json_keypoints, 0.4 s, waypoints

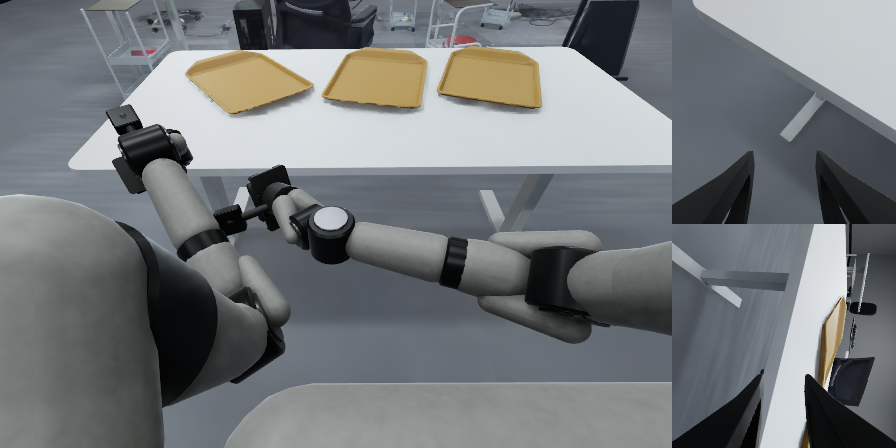R 554 217 71, 71 57 -41, 33 23 91, 25. L 605 439 79, 62 48 -62, 61 -79 0, 39. Base. Camera 65 61 490, 69 1 -72, 0 -100 -1
{"right": {"points": [468.3, 148.3, 120.2, 546.5, 211.2, 50.6, 561.7, 221.9, 92.1]}, "left": {"points": [530.5, 381.5, 152.7, 623.5, 416.0, 79.0, 587.3, 462.5, 78.7]}, "base": [0.0, 0.0, 0.000]}

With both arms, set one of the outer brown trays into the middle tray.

{"right": {"points": [468.4, 148.4, 120.3, 546.6, 211.1, 50.4, 561.9, 222.0, 92.6]}, "left": {"points": [530.5, 381.6, 152.8, 623.8, 415.7, 79.1, 586.9, 463.1, 78.8]}, "base": [5.9, 0.0, 0.000]}
